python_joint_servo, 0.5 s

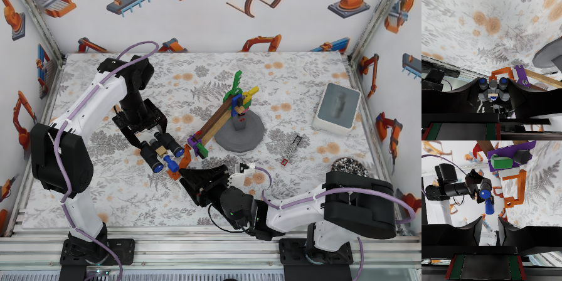R joints 77 85 22 53 38 104, 167 58 160, 78 61 -14, -18 0 -98, 39. L joints -19 104 94 -81 4 -56, 282 159 150, -5 -9 -99, 62 -79 4, 66. Camera -177 -3 948, 50 -1 -87, 0 -100 1
right.servo_j([1.349, 1.492, 0.392, 0.920, 0.665, 1.812])
right.gripper.move(0.039)
left.servo_j([-0.335, 1.821, 1.639, -1.413, 0.074, -0.981])
left.gripper.move(0.066)

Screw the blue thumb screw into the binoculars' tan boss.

right.servo_j([1.354, 1.500, 0.400, 0.945, 0.660, 1.821])
left.servo_j([-0.335, 1.819, 1.639, -1.412, 0.074, -0.980])
left.gripper.move(0.025)
